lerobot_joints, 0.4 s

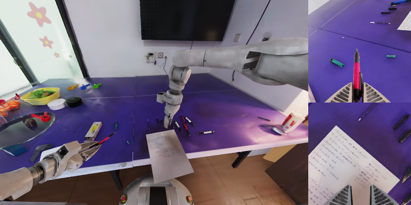R joints 28 -25 -101 -82 102 -79 -3, 371 -63 127, 4 7 -100, 82 -58 -1, 27. L joints 139 36 -37 -136 -12 9 -22, 240 331 101, 80 -29 -53, -54 -74 -41, 13. Base. Camera -112 27 610, 84 0 -55, 0 -100 1
{"right_j1.pos": 27.8, "right_j2.pos": -25.1, "right_j3.pos": -101.1, "right_j4.pos": -81.7, "right_j5.pos": 102.3, "right_j6.pos": -78.9, "right_j7.pos": -3.5, "right_grip.pos": 22, "left_j1.pos": 138.6, "left_j2.pos": 36.2, "left_j3.pos": -37.0, "left_j4.pos": -135.8, "left_j5.pos": -12.4, "left_j6.pos": 8.6, "left_j7.pos": -22.2, "left_grip.pos": 11, "forward.pos": 0.0, "left.pos": 0.0, "turn_left.pos": 0.0}

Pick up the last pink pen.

{"right_j1.pos": 30.6, "right_j2.pos": -30.1, "right_j3.pos": -110.2, "right_j4.pos": -78.1, "right_j5.pos": 127.4, "right_j6.pos": -73.2, "right_j7.pos": -23.6, "right_grip.pos": 23, "left_j1.pos": 139.8, "left_j2.pos": 29.5, "left_j3.pos": -39.3, "left_j4.pos": -140.2, "left_j5.pos": -20.8, "left_j6.pos": 19.2, "left_j7.pos": -19.6, "left_grip.pos": 0, "forward.pos": -0.2, "left.pos": 0.1, "turn_left.pos": 0.0}
